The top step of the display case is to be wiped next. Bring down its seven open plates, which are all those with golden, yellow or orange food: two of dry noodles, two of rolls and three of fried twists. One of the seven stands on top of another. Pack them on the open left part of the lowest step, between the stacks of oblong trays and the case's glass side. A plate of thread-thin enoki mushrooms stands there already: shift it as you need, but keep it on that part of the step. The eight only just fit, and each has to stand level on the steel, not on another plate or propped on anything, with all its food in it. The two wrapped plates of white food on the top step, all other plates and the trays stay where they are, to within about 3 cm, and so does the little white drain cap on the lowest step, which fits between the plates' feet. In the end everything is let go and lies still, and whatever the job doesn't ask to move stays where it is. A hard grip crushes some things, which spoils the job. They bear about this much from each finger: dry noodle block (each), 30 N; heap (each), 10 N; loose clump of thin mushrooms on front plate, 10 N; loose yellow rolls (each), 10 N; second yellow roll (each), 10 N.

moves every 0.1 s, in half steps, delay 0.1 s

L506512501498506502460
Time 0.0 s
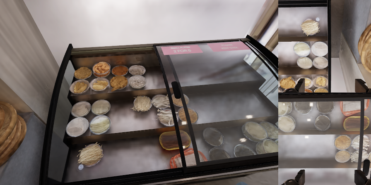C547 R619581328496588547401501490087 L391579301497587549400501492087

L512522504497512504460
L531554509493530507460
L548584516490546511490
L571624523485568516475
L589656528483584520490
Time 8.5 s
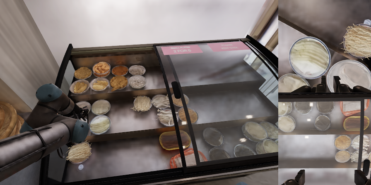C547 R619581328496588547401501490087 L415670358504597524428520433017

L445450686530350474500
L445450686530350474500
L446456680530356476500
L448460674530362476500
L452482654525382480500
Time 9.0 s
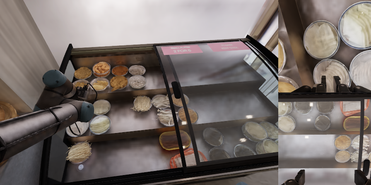C547 R619581328496588547401501490087 L407663383493593537490536407017

L456500639521400483500
L465518606516428488500
L472528577509452491500
L482524548507472495500
L490518527502486498500
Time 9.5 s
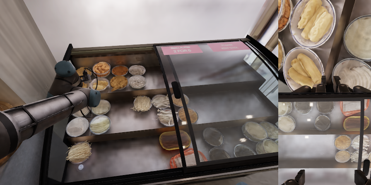C547 R619581328496588547401501490087 L401664403481590540538544419017

L496510514502494498500
L497504506
hold
hold
hold
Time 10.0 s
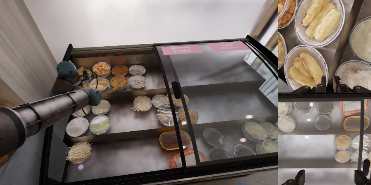C547 R619581328496588547401501490087 L400665405480590540540544420017

hold
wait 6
L505500505500492502500
L509500509500484502500
L521502520500462500500
L532504529500444500500
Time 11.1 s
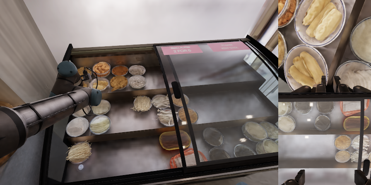C547 R619581328496588547401501490087 L401665405478590539544544422017

L535506534500434500500
L537508536500430500500
L525520534500442500500
L513534532500456500500
L500544528500472500500
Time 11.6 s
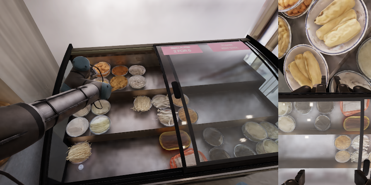C547 R619581328496588547401501490087 L405667410467590530566544440017

L490550525500484500500
L487548520500492500500
L485546518
L488532512
L493520509
